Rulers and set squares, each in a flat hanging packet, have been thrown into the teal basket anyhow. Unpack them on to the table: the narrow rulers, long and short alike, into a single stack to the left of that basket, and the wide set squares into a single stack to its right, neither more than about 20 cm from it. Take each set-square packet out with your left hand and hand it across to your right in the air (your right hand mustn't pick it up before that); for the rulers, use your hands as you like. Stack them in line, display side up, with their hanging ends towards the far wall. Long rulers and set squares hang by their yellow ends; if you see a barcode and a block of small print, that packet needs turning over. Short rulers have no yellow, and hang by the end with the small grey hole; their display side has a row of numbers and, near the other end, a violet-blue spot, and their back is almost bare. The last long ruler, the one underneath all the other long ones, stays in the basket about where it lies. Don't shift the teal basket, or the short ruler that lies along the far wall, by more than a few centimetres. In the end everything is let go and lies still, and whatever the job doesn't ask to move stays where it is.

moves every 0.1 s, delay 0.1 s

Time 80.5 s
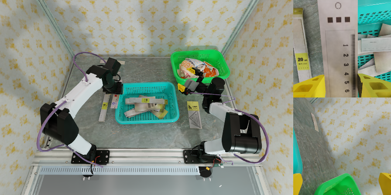C560 R551661376428506569538419546093 L459677361508596526600493493034

L486501502505498507500
L487501501504497506500
L488501500504497506500
L490500500503497505500
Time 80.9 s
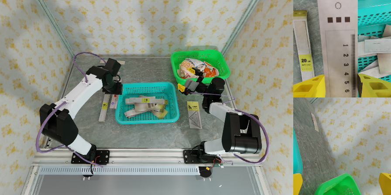C560 R551661376428506569538419546093 L457677361506596528600496493034

L493500501502498504500
L496501501
L498501500
hold
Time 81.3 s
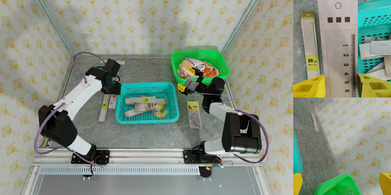C560 R551661376428506569538419546093 L455677361501595530600500495034

hold
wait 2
L486505500
L472509500
L470509500
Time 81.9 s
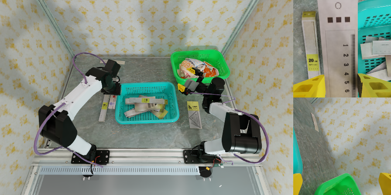C560 R551661376428506569538419546093 L454678361500595530600501495034

L468513504
L472519505502503498500
L471527505501504497500
L476532506502504497500
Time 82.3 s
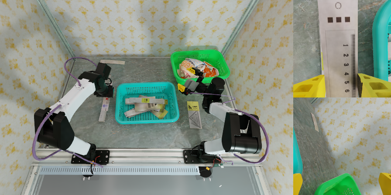C560 R551661376428506569538419546093 L442684360497596529600503498034

L483534509503504496500
L488533510504505496500
L492529511504504496500
L495526512504504496500
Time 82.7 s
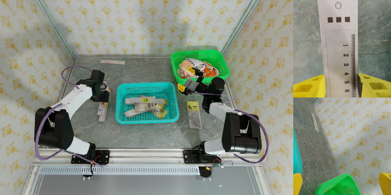C560 R551661376428506569538419546093 L435695359497596528600503498034

L498525511503503497500
L500519509501503497500
L500519507500502497500
L500518506500502497500
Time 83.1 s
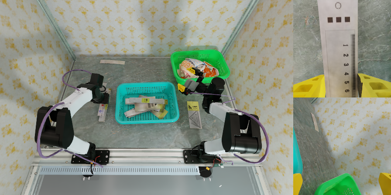C560 R551661376428506569538419546093 L434701361498595532600503496034

L500520503499502497500
L500518502498502497500
L500517503498501497500
L500516503498501497500
